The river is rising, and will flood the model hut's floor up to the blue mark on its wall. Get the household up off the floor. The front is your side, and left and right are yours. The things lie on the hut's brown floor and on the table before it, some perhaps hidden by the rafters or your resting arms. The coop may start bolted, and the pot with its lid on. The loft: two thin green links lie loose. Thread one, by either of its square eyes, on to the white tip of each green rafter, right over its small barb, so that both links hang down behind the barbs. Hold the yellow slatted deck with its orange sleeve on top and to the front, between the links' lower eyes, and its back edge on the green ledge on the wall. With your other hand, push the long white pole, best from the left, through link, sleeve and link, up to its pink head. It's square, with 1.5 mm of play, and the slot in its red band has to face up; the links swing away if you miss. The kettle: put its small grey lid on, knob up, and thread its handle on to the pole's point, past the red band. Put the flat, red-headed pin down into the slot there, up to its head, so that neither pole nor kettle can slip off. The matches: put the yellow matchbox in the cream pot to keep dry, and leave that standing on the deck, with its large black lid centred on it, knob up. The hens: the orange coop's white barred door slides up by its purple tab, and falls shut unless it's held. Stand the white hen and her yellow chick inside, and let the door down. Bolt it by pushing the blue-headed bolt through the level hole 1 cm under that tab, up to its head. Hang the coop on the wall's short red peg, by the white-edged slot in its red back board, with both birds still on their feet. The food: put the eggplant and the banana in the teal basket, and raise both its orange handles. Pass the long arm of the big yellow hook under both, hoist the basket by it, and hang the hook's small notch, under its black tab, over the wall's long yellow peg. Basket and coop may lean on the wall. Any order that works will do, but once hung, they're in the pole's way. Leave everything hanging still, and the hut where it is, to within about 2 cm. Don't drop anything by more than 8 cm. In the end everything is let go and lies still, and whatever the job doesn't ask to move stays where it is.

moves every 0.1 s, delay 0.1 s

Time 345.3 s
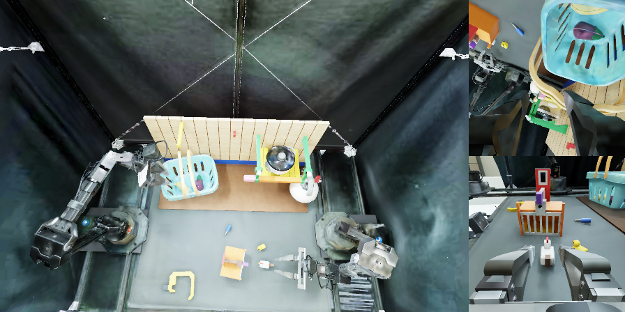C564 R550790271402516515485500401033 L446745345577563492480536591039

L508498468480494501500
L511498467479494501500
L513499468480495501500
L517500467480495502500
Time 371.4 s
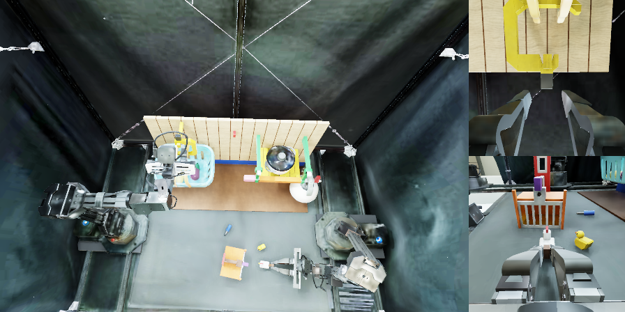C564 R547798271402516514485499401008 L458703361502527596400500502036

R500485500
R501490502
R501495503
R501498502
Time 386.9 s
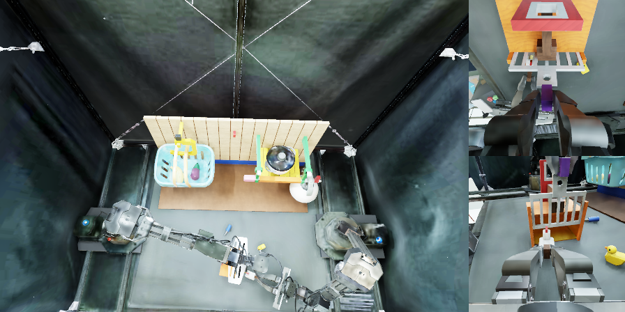C564 R532794259409516539460499408008 L520770270538592494519499598012

L502485499499501497490
L503487499499501497490
L503487499499501497490
L503487499500501497490
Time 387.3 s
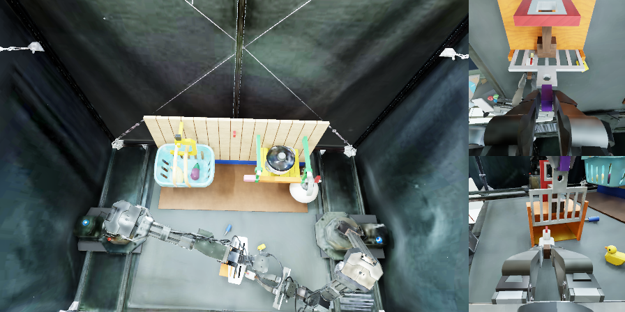C564 R532794259409516539460499408008 L520768270538592494519499598012

L502489500
L501493499
L501496499
hold
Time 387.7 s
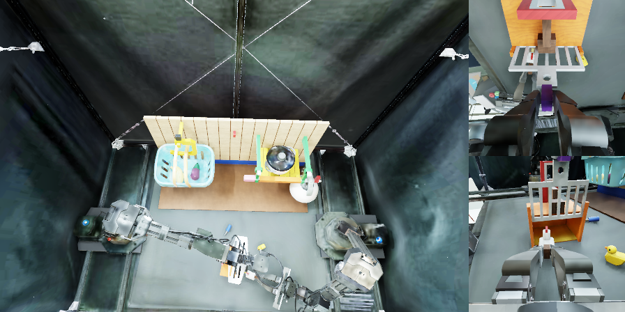C564 R532794259409516539460499408008 L520766270540591493520499598012

hold
hold
hold
R495501503
R489502505
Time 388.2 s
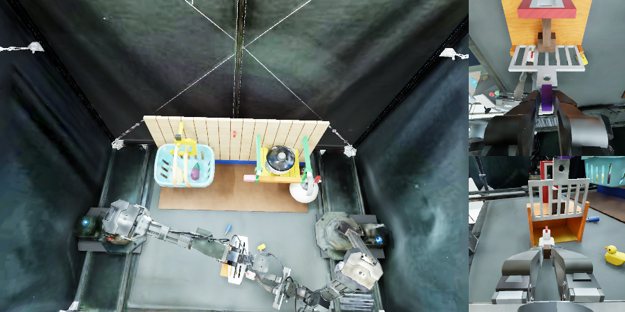C564 R532794259409516539460499408008 L520765270541591493520499598012

R484503507
R486504507
R486504507
R486506506501499499492
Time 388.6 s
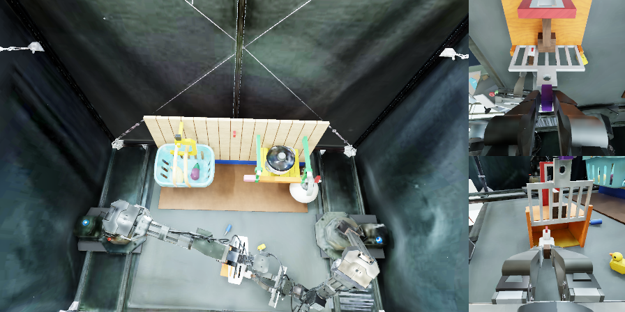C564 R528793261409516539461498408008 L520765270541591493520498598012

R484506507
R489505506
R490505506
R489505504
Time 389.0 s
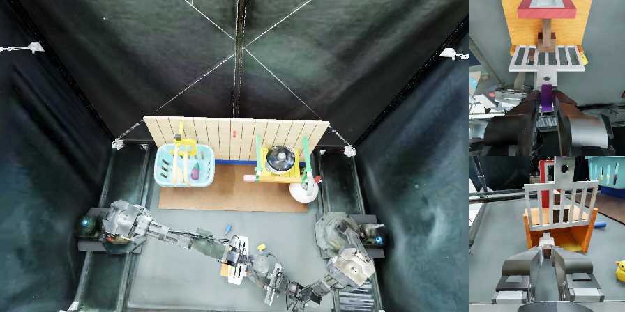C564 R523794263409516538461498408008 L520765270541591493520498598012

R488505505
R488505506
R492505505
R493505504
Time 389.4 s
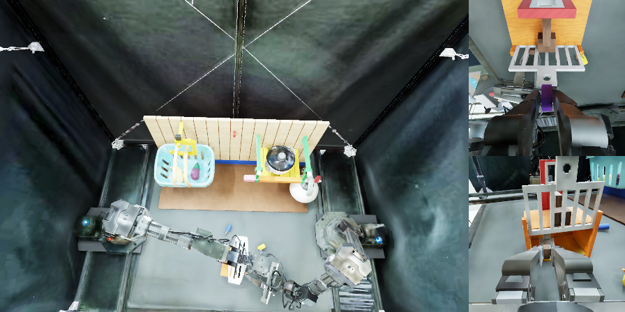C564 R520794264409516538461498408008 L520765270541591493520498598012

R492505503
R492505504
R492505505
R492505505
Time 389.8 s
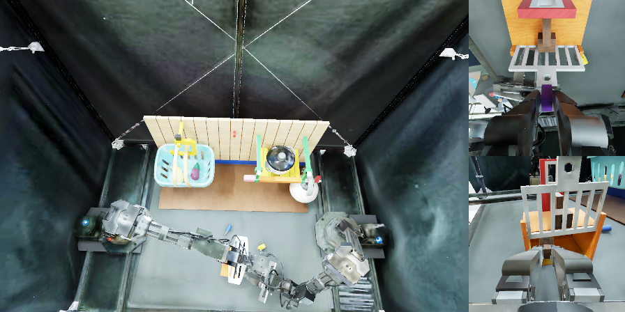C564 R518794265409516538462498408008 L520765270541591493520498598012

R493504504
R493505504
R494505503
R494505504
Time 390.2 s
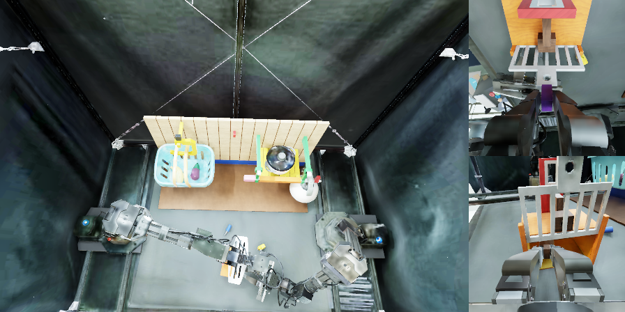C564 R516794266409516538462498408008 L520765270541591493520498598012

R494505504
R494505504
R494505504
R494505503
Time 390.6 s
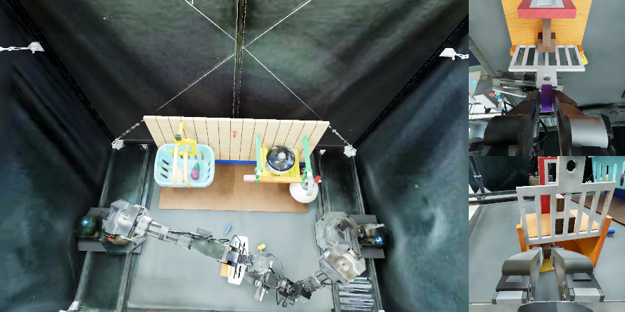C564 R514795266409516538462498408008 L520765270541591493520498598012

R495506503
R495507503
R495508503
R496507502
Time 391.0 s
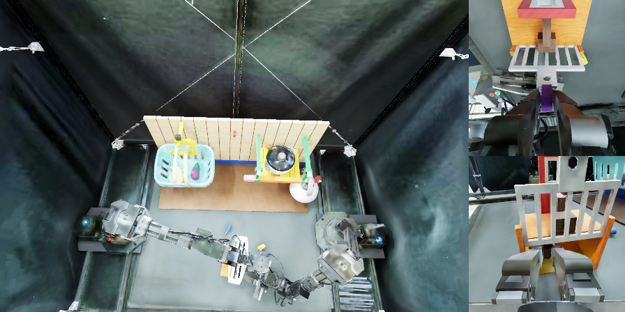C564 R513795267409516538462498408008 L520765270541591493520498598012

R497506503
R498504502
R498504502
R499504502
R499504502
R499503502
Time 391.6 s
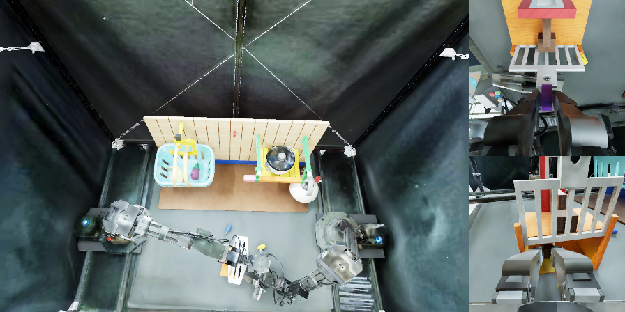C564 R513796267409516538462499408008 L520765270541591493520498598012

R499502501
hold
hold
hold
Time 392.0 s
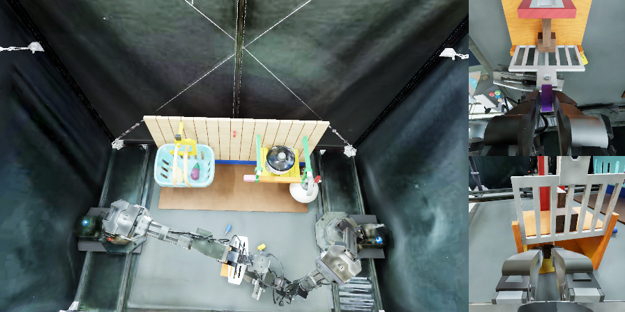C564 R512797267409517538461499408008 L520765270541591493520498598012

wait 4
R500500500500500500514
R500500500500500500509
R500500500500500500505
hold
hold
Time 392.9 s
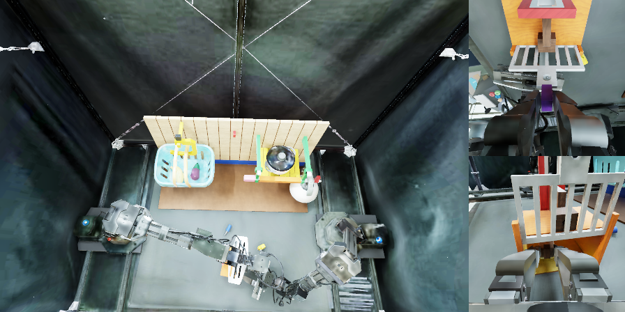C564 R512797267409517538461500408017 L520765270541591493520498598012

hold
R505499498
R509498496
R511498496
R513498494
R513497494
R513496495
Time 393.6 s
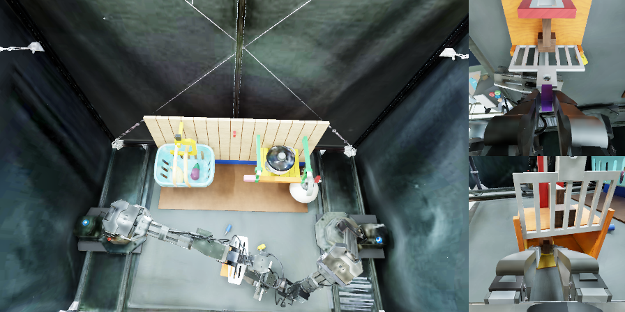C564 R515797267409517539461500408017 L520765270541591493520498598012

R512495496
R510495496
R509495496
R509494496
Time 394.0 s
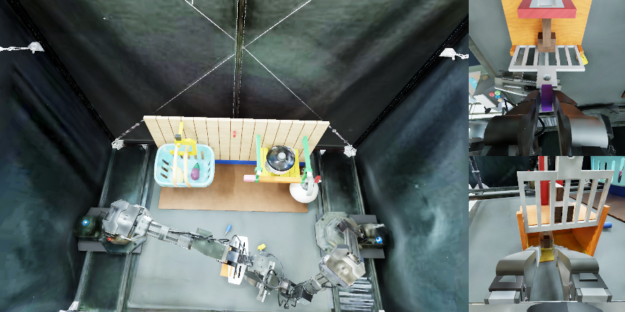C564 R517797265409517539461500408016 L520765270541591493520498598012

R509494496
R509494497
R508494497
R508495497
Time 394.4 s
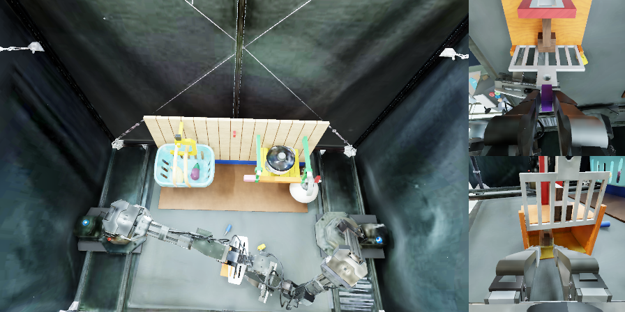C564 R519797265409517539461500408016 L520765270541591493520498598012

R508494497
R508494497
R508494496
R508495497
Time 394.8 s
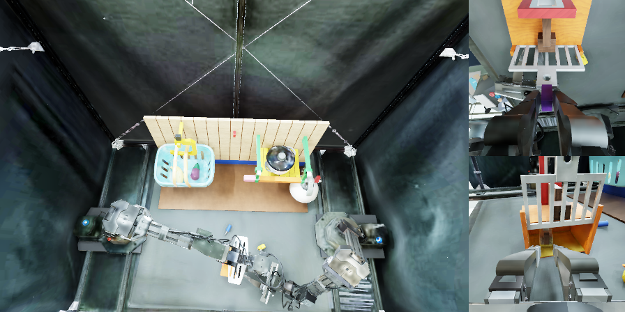C564 R521796264409517539460500408016 L520765270541591493520498598012

R508495497
R508495497
R509495497
R507495498500500500525
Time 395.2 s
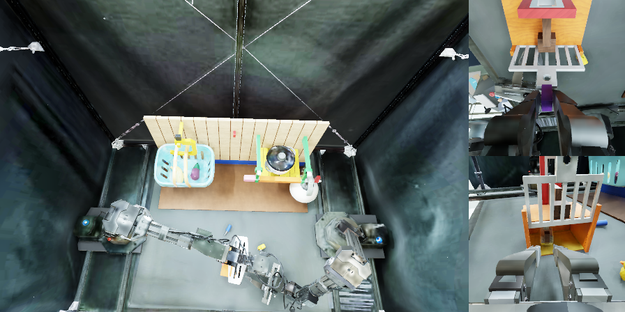C564 R522796263409517539460500408016 L520765270541591493520498598012

R506496499500500500525
R504496499500499501514
R503496499
R503496499
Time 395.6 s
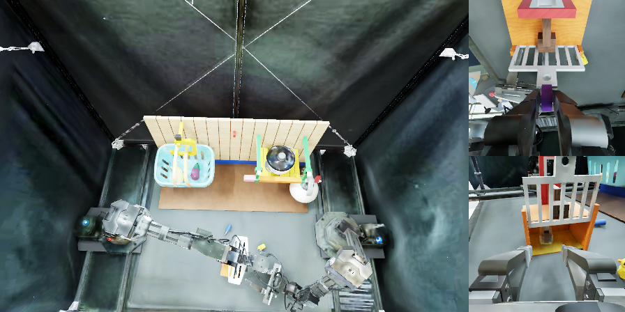C564 R523796263410517539460499408041 L520765270541591493520498598012

R504497499
R503497499
R502498499
hold
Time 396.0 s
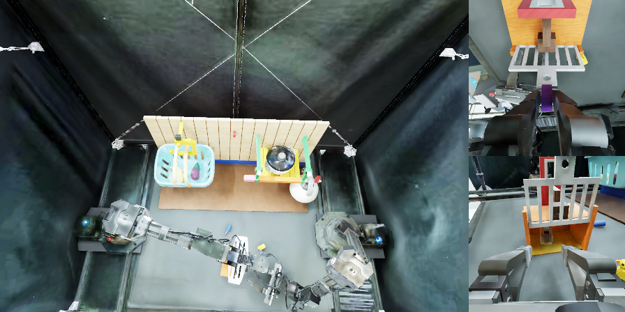C564 R524795263409516538461500408041 L520765270541591493520498598012

hold
hold
R500497499500499500500
R501488498501495501500
R503477497502489503500
